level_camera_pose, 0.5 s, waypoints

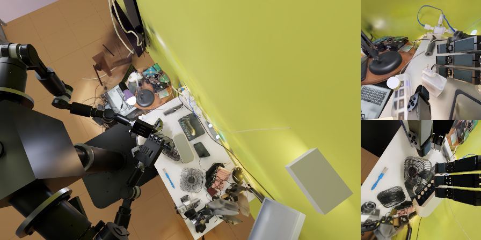R -135 1047 111, 29 95 -9, -89 24 -38, 40, tips -111 -65 131, -108 -110 130, -83 -129 131, -61 -148 125. L -228 1236 291, 4 68 73, 99 -12 6, 52, tips -112 63 133, -115 122 136, -91 140 133, -68 160 126. Camera 1278, 0 97 26, 100 0 0
R466762278529595491411524462040t500500500i500500500m500500500r500500500 L443809323504568573599488506052t500500500i500500500m500500500r500500500

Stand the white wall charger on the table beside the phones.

R466762278529595491411524462039 L443803323503568574599489506051t500501500i501499500m501499500r501499500
